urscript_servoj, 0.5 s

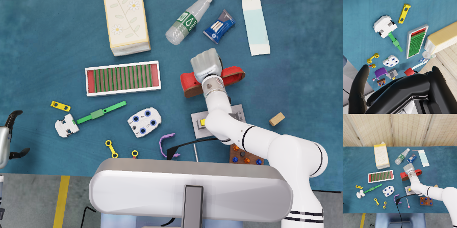R joints 87 -89 9 -70 21 39 -83, 523 -99 90, -20 8 -98, 93 34 -16, 61, tips -27 93 125, -41 141 140, -43 79 92, -54 79 74, -68 84 61. L joints -4 -69 -2 -90 85 86 8, 322 419 184, 42 -61 -67, 88 9 46, 99, tips 39 64 136, 50 158 137, 49 78 87, 63 78 74, 72 83 55. Camera 209 1 1117, 19 1 -98, 3 -100 0
servoj([1.5198, -1.5539, 0.1536, -1.2233, 0.3693, 0.6792, -1.4514]) # right
rq_move(102) # right
set_thumb([-0.027, 0.093, 0.125]) # right
set_index([-0.041, 0.141, 0.140]) # right
set_middle([-0.043, 0.079, 0.092]) # right
set_ring([-0.054, 0.079, 0.074]) # right
set_little([-0.068, 0.084, 0.061]) # right
servoj([-0.0778, -1.2048, -0.0384, -1.5701, 1.4857, 1.5057, 0.1353]) # left
rq_move(0) # left
set_thumb([0.039, 0.064, 0.136]) # left
set_index([0.050, 0.158, 0.137]) # left
set_middle([0.049, 0.078, 0.087]) # left
set_ring([0.063, 0.078, 0.074]) # left
set_little([0.072, 0.083, 0.055]) # left

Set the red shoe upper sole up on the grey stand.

servoj([1.6328, -1.3118, 0.1440, -1.3895, 0.6539, 0.6009, -1.5653]) # right
rq_move(156) # right
servoj([-0.1102, -1.2233, -0.0254, -1.5570, 1.5513, 1.5079, 0.0677]) # left
